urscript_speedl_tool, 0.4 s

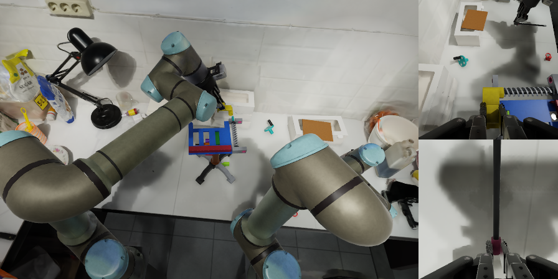R 549 980 492, 2 96 27, -100 0 8, 12. L 58 695 623, 49 87 4, 3 3 -100, 17. Camera 1053, 1 83 56, 100 -2 0

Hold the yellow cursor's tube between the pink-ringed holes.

speedl(in_tool([0.000, 0.000, 0.000, 0.00, 0.00, 0.00]), a=5) # right
rq_move(254) # right
speedl(in_tool([0.028, 0.045, 0.024, 0.01, -0.01, -0.01]), a=5) # left
rq_move(255) # left
